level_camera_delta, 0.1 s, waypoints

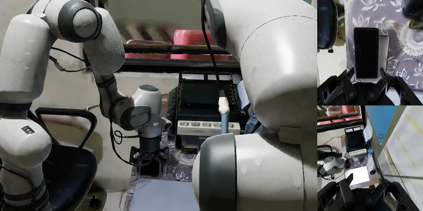R 242 272 845, 17 89 43, 94 -1 -34, 89. L -33 823 1064, 0 100 1, 100 0 -3, 89. Camera 828, 0 45 89, 100 0 0

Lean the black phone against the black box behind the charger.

R500500500500500500500 L498498500501500500460
